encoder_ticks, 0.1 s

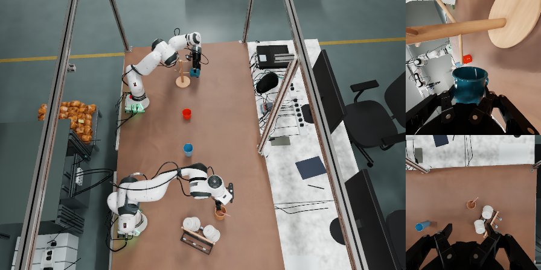R joints 0 -1 -1 -89 2 94 1, 572 -524 492, 11 2 -99, -2 -100 -2, 89. L joints 13 47 36 -89 -60 65 -95, 503 696 162, -5 -91 -42, 37 37 -85, 72. Camera 449 -1000 2271, 3 46 -89, 100 -6 0
2050,2031,2037,1033,2067,3113,2060,89,2191,2580,2463,1040,1365,2787,968,72

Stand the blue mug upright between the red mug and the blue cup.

2050,2031,2037,1033,2067,3113,2060,89,2179,2569,2465,1034,1364,2804,963,32
